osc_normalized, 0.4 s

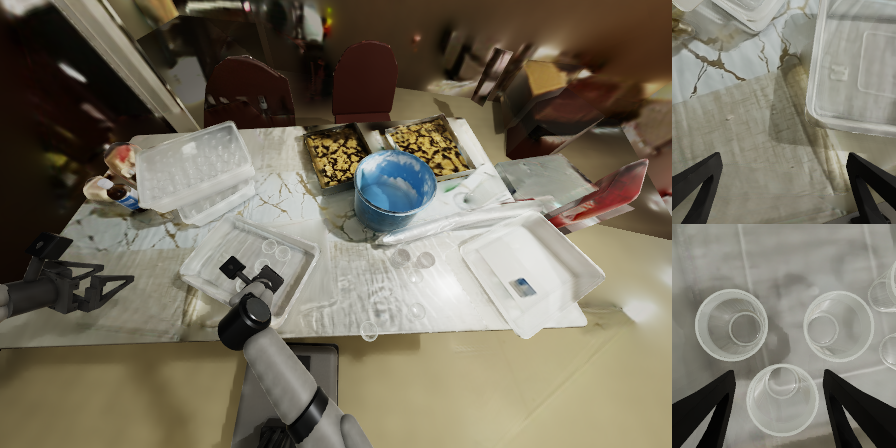R 456 -14 50, 28 38 -88, 81 -59 0, 61. L 452 285 187, 51 -14 -85, -26 -97 0, 89. Base. Camera 371 -246 621, 45 3 -89, 2 -100 -2

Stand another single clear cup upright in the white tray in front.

[-0.113, -0.156, 0.315, 0.044, 0.002, 0.239, -0.39, 0.000, 0.000, 0.000, 0.000, 0.000, 0.000, -1.00, 0.000, 0.001, 0.001]
